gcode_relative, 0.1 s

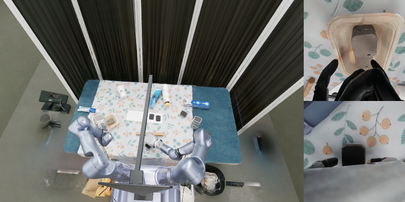R 260 -1 28, -16 12 -98, 56 83 1, 63, tips -15 83 131, -25 135 142, -30 80 93, -38 85 71, -52 85 59. L 374 364 70, 20 -34 -92, 83 56 -3, 60, tips 25 84 127, 41 134 138, 34 78 80, 43 82 63, 56 84 49. Camera -140 -34 1329, 52 3 -86, 7 -100 1

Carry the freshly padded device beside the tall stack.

T1 G91 G1 X-0.1 Y-0.2 Z-1.5 A0.0 B0.0 C0.0 S69.4
T2 G91 G1 X0.9 Y3.7 Z0.2 A0.4 B0.1 C0.4 S65.8
